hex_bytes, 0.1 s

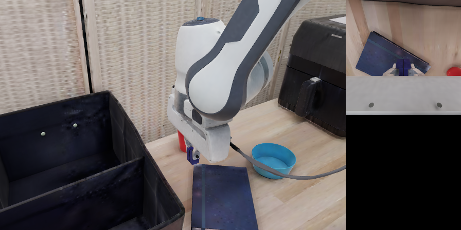R 53 426 556, 0 100 -2, -45 2 89, 0. Camera 551, 1 50 87, 100 -2 0

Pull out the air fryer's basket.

7FB7F9800800800800FFF
